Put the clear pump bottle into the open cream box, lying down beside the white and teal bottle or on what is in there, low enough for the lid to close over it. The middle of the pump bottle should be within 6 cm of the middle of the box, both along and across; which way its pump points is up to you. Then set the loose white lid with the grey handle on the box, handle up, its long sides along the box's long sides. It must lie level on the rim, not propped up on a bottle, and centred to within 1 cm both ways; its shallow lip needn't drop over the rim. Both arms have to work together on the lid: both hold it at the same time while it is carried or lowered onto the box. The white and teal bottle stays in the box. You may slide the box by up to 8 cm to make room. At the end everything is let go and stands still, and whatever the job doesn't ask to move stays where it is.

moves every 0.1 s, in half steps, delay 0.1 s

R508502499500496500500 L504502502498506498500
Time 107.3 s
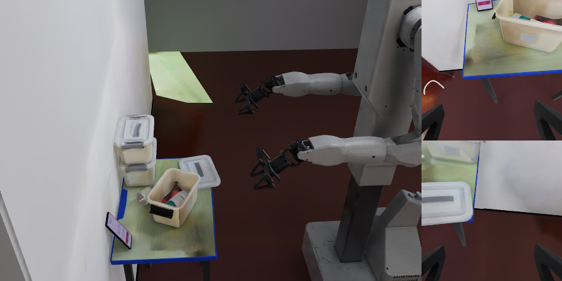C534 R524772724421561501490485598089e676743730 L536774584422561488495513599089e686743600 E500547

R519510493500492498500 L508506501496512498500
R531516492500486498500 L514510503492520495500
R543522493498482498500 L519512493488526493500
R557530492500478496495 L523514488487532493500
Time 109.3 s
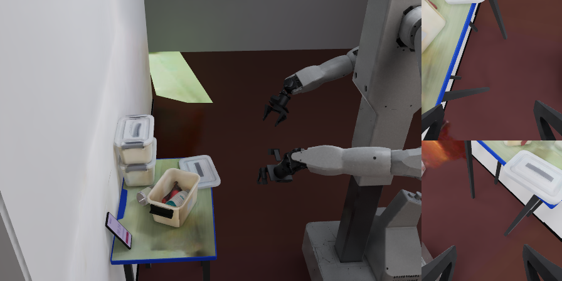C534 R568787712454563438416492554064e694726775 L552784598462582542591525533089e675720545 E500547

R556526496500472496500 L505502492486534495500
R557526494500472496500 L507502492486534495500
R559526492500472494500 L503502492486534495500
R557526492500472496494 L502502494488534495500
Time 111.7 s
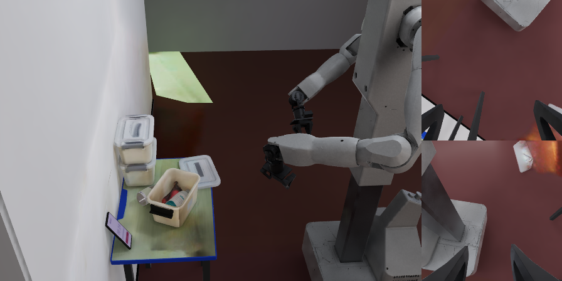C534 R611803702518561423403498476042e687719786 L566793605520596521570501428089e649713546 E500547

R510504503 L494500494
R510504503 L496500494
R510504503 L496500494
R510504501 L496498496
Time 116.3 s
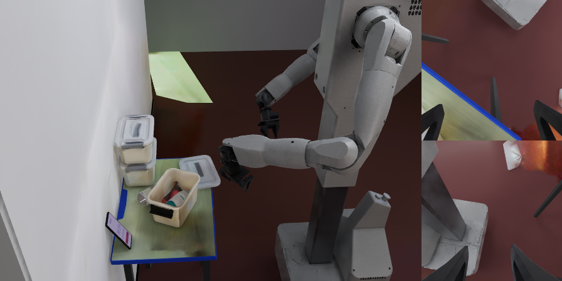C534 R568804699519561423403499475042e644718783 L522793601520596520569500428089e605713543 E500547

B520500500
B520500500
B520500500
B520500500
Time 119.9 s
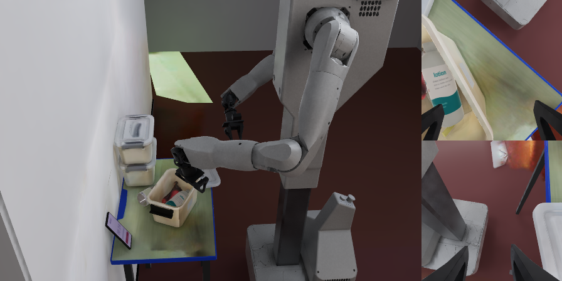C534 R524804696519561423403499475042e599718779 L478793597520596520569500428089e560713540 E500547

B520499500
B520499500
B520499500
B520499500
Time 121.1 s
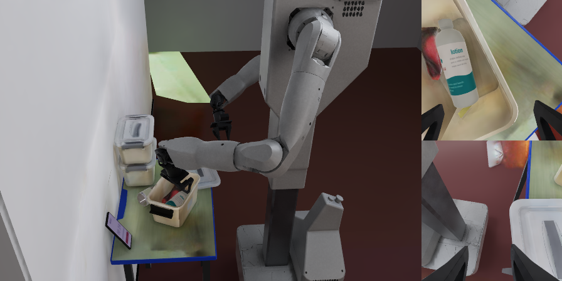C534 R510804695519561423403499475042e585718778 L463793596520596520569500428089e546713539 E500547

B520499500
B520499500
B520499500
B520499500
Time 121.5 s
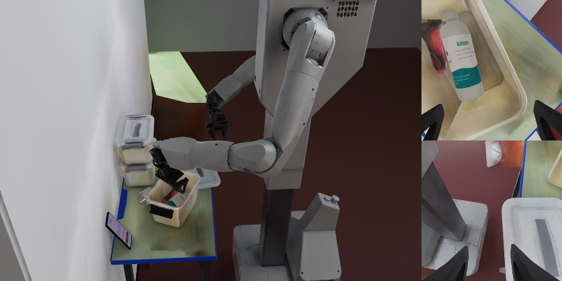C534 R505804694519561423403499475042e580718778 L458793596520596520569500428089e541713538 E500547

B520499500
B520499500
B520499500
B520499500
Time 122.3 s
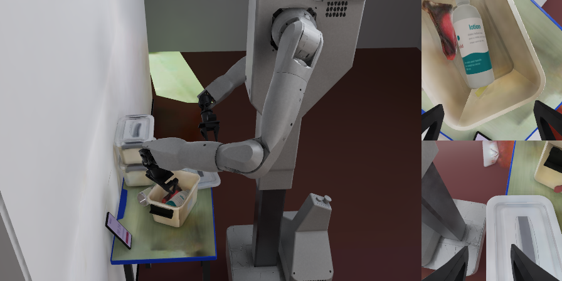C534 R494804694519561423403499475042e570718777 L448793595520596520569500428089e531713538 E500547

B520499500
B520499500
B520499500
B520499500
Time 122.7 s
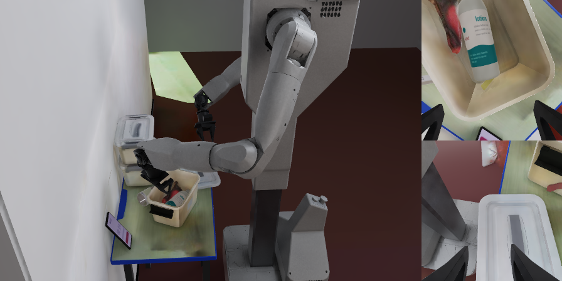C534 R489804693519561423403499475042e565718777 L443793595520596520569500428089e526713537 E500547

B520499500
B520499500
B520499500
B520499500
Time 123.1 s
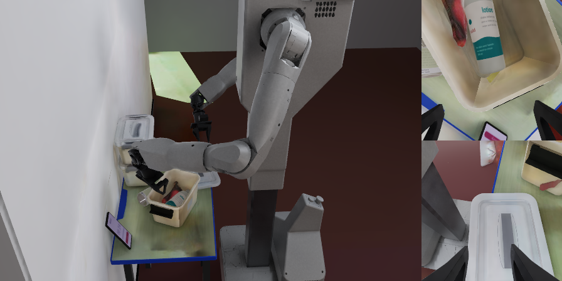C534 R485804693519561423403499475042e560718776 L439793594520596520569500428089e521713537 E500547

B520499500
B515499500
B510499500
B505499500
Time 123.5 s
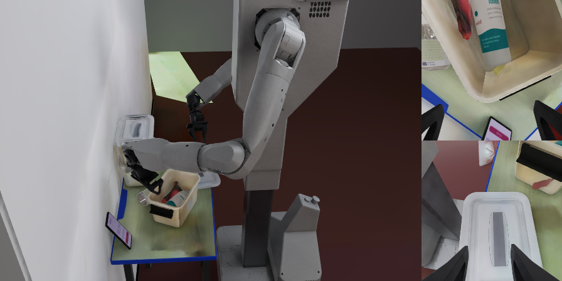C534 R480804692519561423403499475042e556718776 L434793594520596520569500428089e517713537 E500547

hold
hold
hold
L495504516
L490506529498498500500
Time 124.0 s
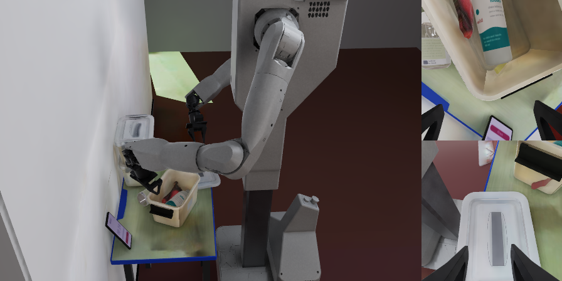C534 R480804692519561423403499475042e555718776 L433793594520596520569500428089e516714537 E500547

L478506554494498502500
L473508570492498501500
L475506566
L475504566496500502494
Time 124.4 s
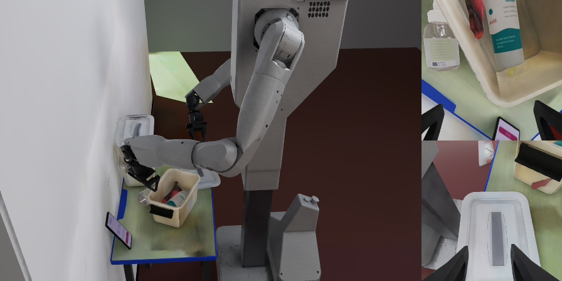C534 R480804692519561423403499475042e555718776 L429794605519597516570498428089e510716545 E500547

L473506562492498501494
L471510566492498501500e456504549
L470512572494498502500e454502553
L466512574494498504500
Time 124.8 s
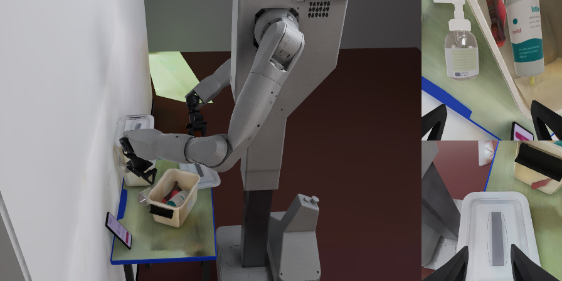C534 R480804692519561423403499475042e555718776 L425798617520598510570493429083e503719555 E500547

L467514568494498504500
L481508541
L494522524
L495534508
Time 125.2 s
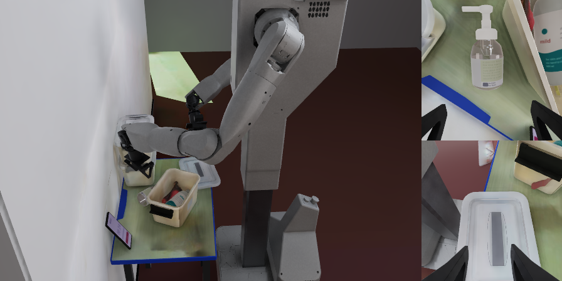C534 R480804692519561423403499475042e555718776 L420799628517598509571494429083e498720565 E500547

L498540500496498500500
L500532506
L501524512
L503514512
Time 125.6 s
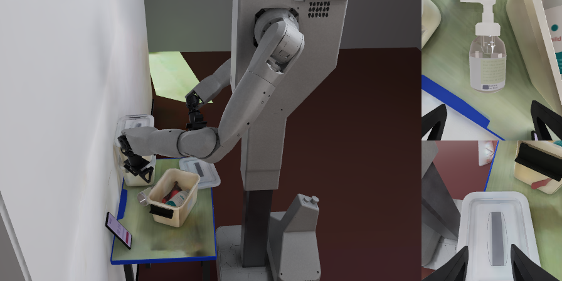C534 R480804692519561423403499475042e555718776 L419807626518598506572491432083e497720568 E500547

L502512506
L502514500
L504516498
L504518498
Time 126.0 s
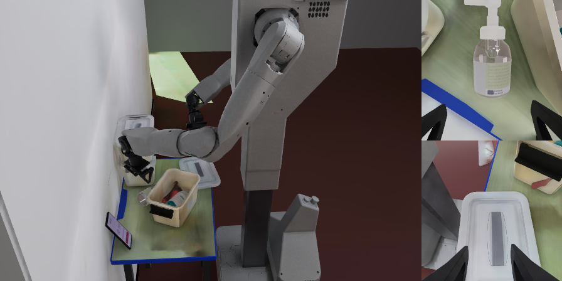C534 R480804692519561423403499475042e555718776 L419808627517598507572492431083e497721569 E500547

L502518500
L504514502
L504506502
hold
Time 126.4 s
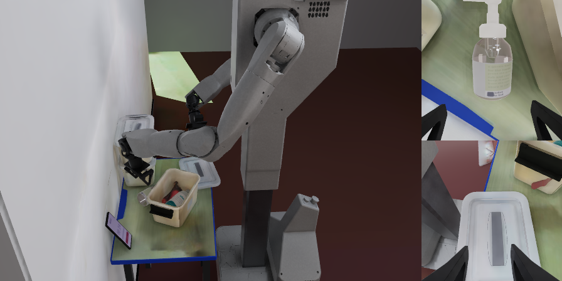C534 R480804692519561423403499475042e555718776 L419810627517598506572492431083e497721570 E500547

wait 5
L504518498
L508536499
L514558497
L516568499
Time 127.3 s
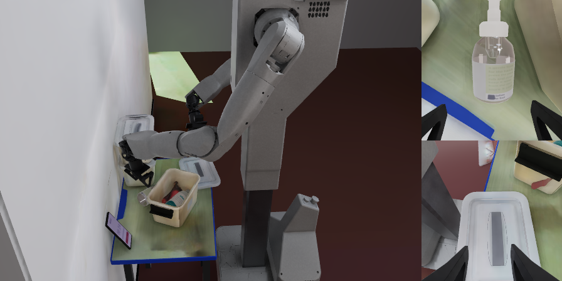C534 R480804692519561423403499475042e555718776 L419816626516598507572493431083e497722572 E500547

L514550501
L508538503
L500534500
L502534502
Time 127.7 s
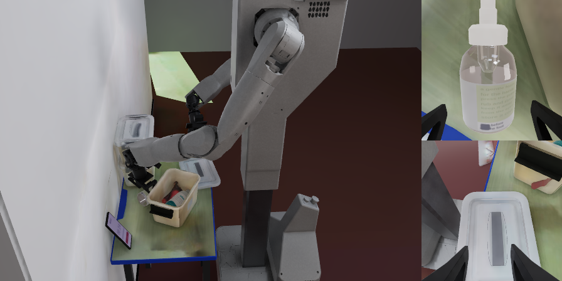C534 R480804693519561423403499475042e555718776 L421826626517598507572492431083e497724576 E500547

L502528500
L500518500
L500514500
L500512500
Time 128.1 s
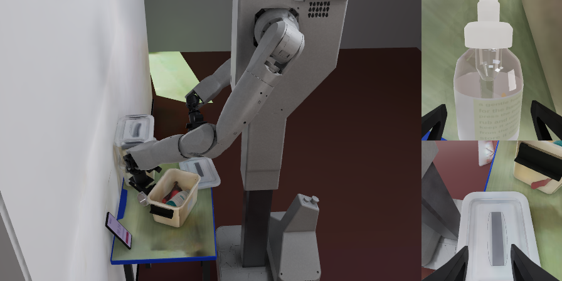C534 R480804693519561423403499475042e555718776 L422831626517598506572492431083e497724580 E500547

L500514500
L498514502
L498512502
L498510502
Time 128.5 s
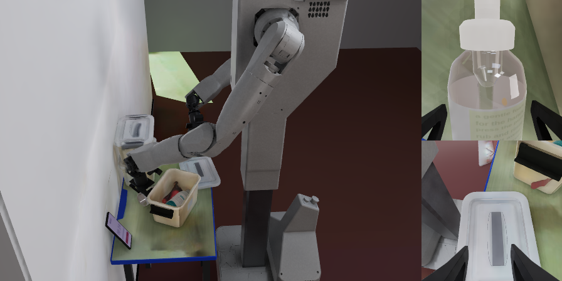C534 R480804693519561423403499475042e555718776 L422834626517598506572492431083e497724582 E500547

L498504502500500500470
L498500500500500500470
L498498500500500500484
L498498500500500500492
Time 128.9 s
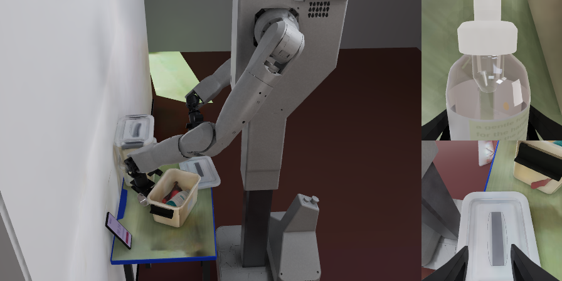C534 R480804693519561423403499475042e555718776 L423835626517598506572492431063e497725583 E500547

L498498500500500500492
L498498500500500500492
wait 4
L496482500
L496466502
L494436506
L492414499
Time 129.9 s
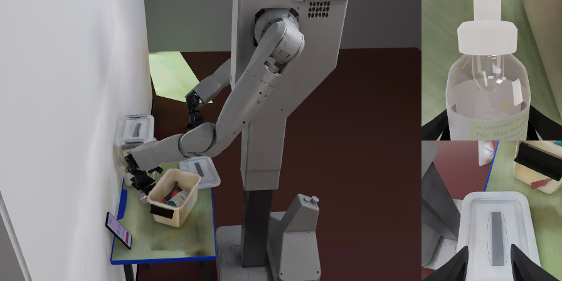C534 R480804693519561423403499475042e555718776 L423828629518598506570492429062e497724579 E500547

L488398495
L488392495
L490386499
L492382501
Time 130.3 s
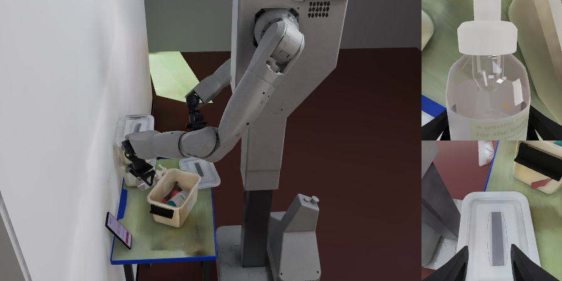C534 R480804693519561423403499475042e555718776 L422811629518598506571491430062e498722570 E500547

L525402486504490502490
L558424470508480503490
L578466454506480500490
L592508449504482496490
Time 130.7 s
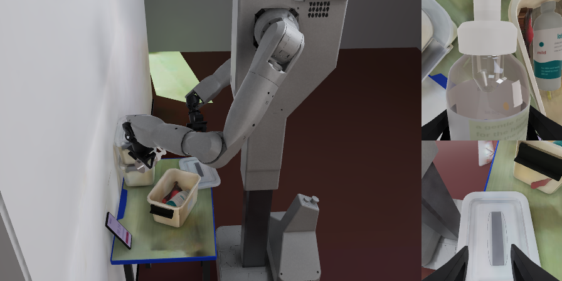C534 R480804693519561423403499475042e555718776 L427788627513598513577498437062e505720556 E500547

L589520459504482496490
L556508480504490496490e540492455
L548500482504490498490e533486456
L540488473506484504490
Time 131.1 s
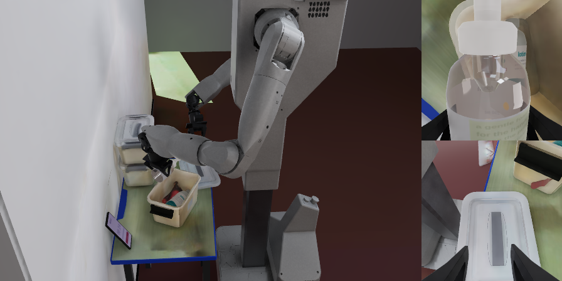C534 R480804692519561423403499475042e555718776 L443794620516597515583495444062e517719544 E500547

L558488474508484503490
L555506468502490496490
L554514474502490494490
L544506481504490498490
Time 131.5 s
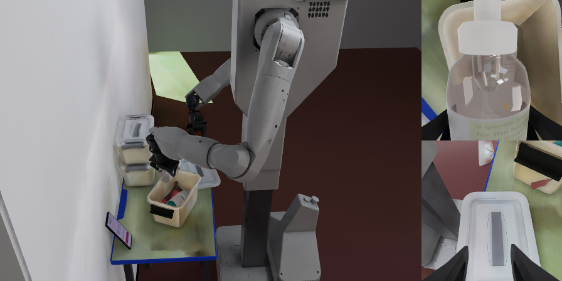C534 R480804692519561423403499475042e555718776 L450792616513597520587498451062e525718537 E500547

L539496489506490500490
L531496488504492500490
L527502482500492500490
L523502486
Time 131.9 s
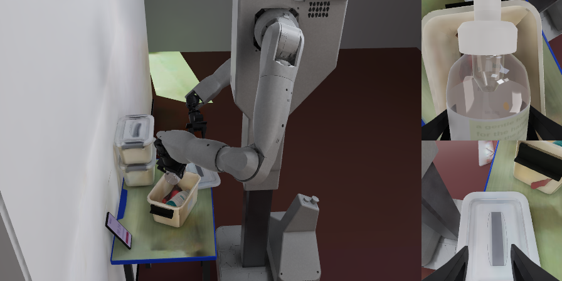C534 R480804692519561423403499475042e555718776 L457792614512596524589500455062e531717534 E500547

L517504493502496498490
L510508495
L508510495
L509510493500496500490
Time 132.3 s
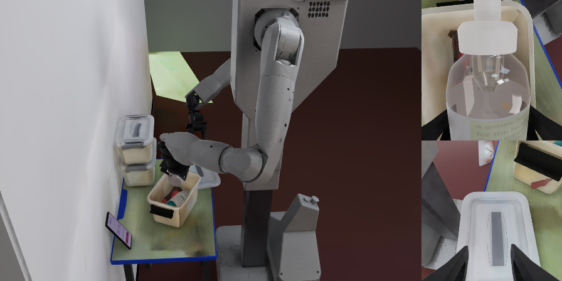C534 R480804692519561423403499475042e555718776 L460794613512596525590499457062e534716532 E500547

L509508493
L506506494
L504502496
hold
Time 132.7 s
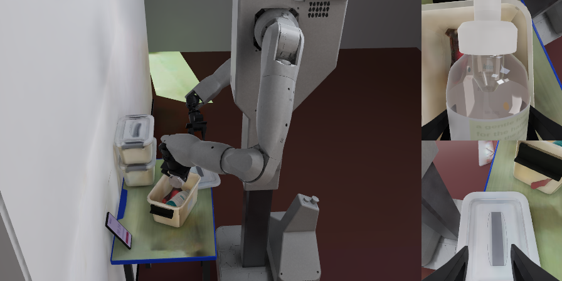C534 R480804692519561423403499475042e555718776 L461795613512596525591500458062e535716532 E500547

hold
hold
hold
hold
hold
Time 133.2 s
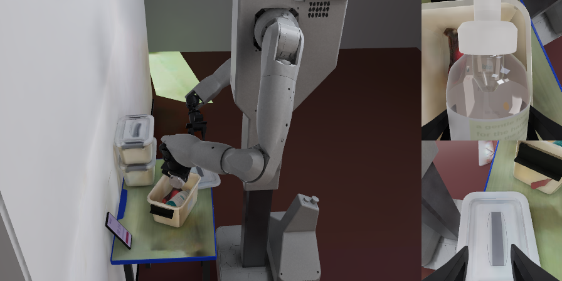C534 R480804692519561423403499475042e555718776 L461795612512596525591500458062e535716532 E500547

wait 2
L495510490
L490520477
L487540467497500492490
L487556461491500483490
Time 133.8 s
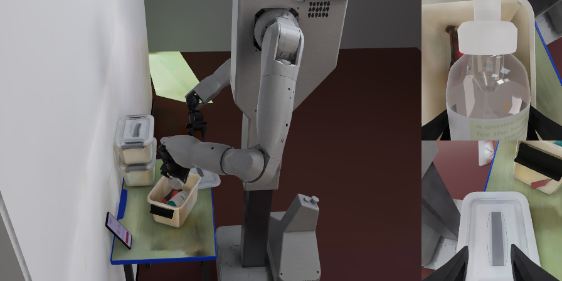C534 R480804692519561423403499475042e555718776 L460797610512596525591499459062e534716532 E500547

L490558477488500475490
L490550505488502471490
L488540525494502479490
L488534525497502488490
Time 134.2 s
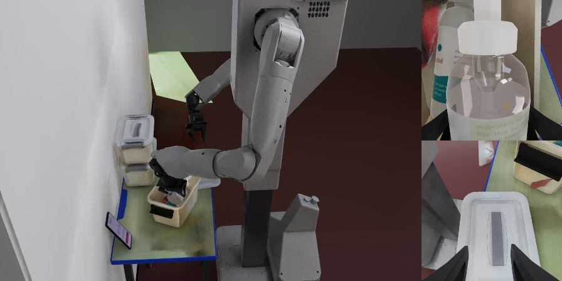C534 R480804692519561423403499475042e555718776 L459810604530594516589478461062e528720539 E500547

L497530512499502492490
L498526502496502494490
L498522500496500494490
L498518502
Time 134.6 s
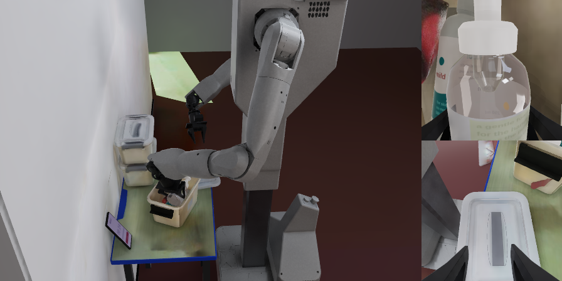C534 R480804692519561423403499475042e555718776 L459816604535593514588472461062e524722544 E500547

L496514506
L497512510
L497514508
L498516504
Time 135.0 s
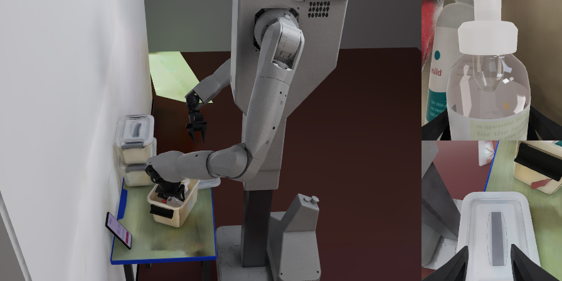C534 R480804692519561423403499475042e555718776 L459819604535592514588472462062e524723546 E500547

L500510506
L500504506
L500500506
L498500504
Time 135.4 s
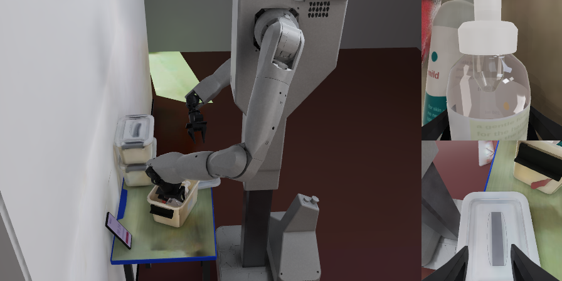C534 R480804692519561423403499475042e555718776 L459820605536592514588472462062e524724547 E500547

L498500504
L498500504
L498500504
hold
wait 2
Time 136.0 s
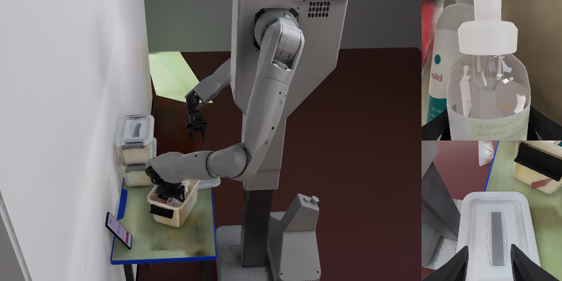C534 R480804692519561423403499475042e555718776 L459820605536592514588472461062e523724547 E500547

hold
L502500500500500500514
L502500500500500500511
L500500500500500500507
hold
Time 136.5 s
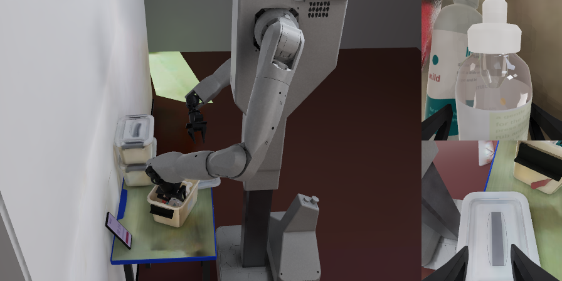C534 R480804692519561423403499475042e555718776 L459820605537592514587471461072e523724547 E500547

hold
hold
L500486500
L500472500
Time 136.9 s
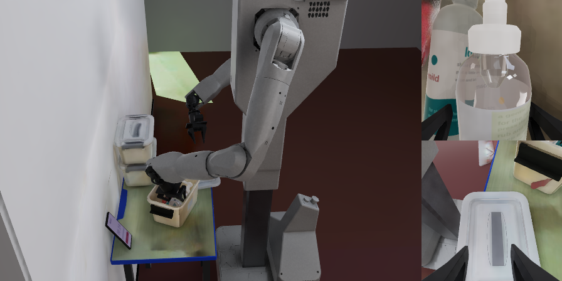C534 R480804692519561423403499475042e555718776 L459819606537592514587471460072e523723546 E500547

L498446500502500504500
L498430494502500506500
L499426486507498517500
L503432484510498525500
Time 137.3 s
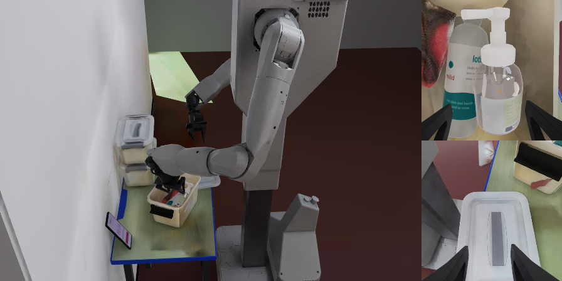C534 R480804692519561423403499475042e555718776 L456805608529594517589480458072e526720541 E500547

L513446485510498523500
L523464486509500519500
L521478490505500512500
L517484491503500508500
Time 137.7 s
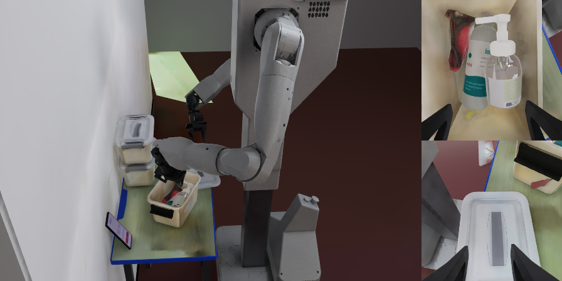C534 R480804692519561423403499475042e555718776 L457796607513596525591498458072e532715532 E500547

L508492495
L504498494
L507504492
L508504495
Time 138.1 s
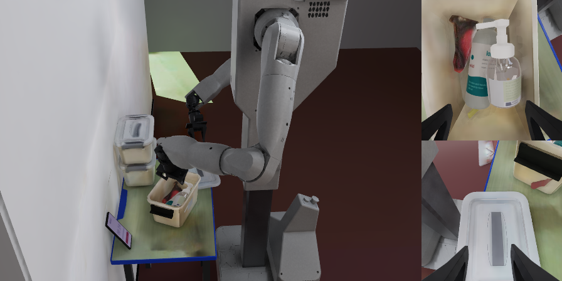C534 R480804692519561423403499475042e555718776 L457794607511596526591502458072e535714530 E500547

L506504494
L502502496
hold
hold
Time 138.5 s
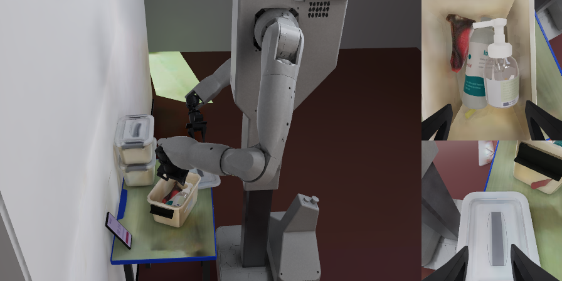C534 R480804692519561423403499475042e555718776 L458794607511596526591501458072e536714530 E500547

hold
L507502515502496500500
L514502529506490500500
L528506554510484499493
L539506569512482497493
L533506565512486497500
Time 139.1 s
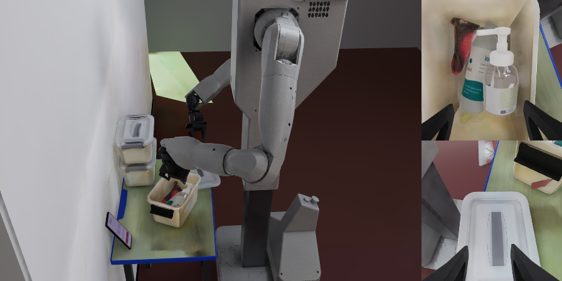C534 R480804692519561423403499475042e555718776 L460795610508595529595502467067e538715530 E500547

R498504500 L533504569514486497494
R498508498 L531504571514482499494
R500512498 L534504573514480499500
R500516496 L542506579514480497495
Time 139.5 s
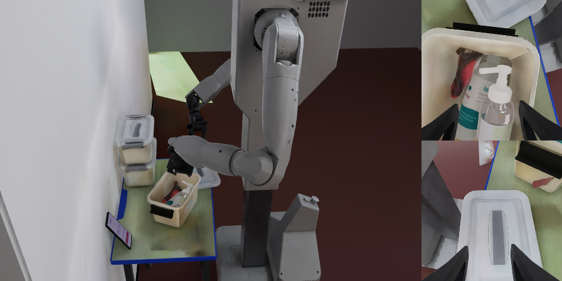C534 R480805693520561424403499475042e555719775 L466796624503592539598504482059e545721535 E500547

R495518492500498500500 L544506580514480497495
R495518492 L540506577514480497500
R493520491 L536504577514480497494
R493526491 L536506577514480497494
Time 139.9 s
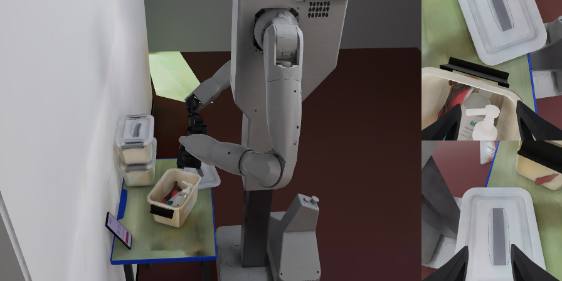C534 R479809692520562424404499474042e554721773 L473797638498589546600504497052e553726542 E500547

R495530490 L538506579516480497500
R495530488500498500500 L538510579516482497494
R495532488 L538514577514482497494
R491534487 L534516577514482497500
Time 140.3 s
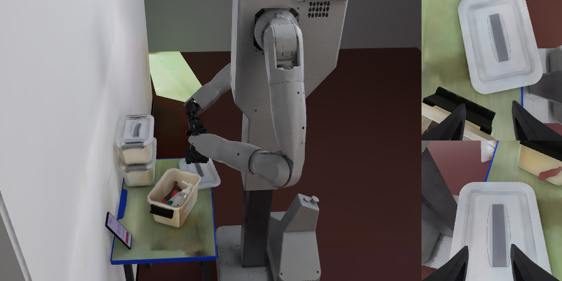C534 R479815691522562424404500473042e552724770 L479799652491584554599504511043e562731552 E500547

R493532487 L530522577512482497500
R497530488 L528532572510484497500
R497526488 L525532570510484497500
R499524490 L515542561510488499495
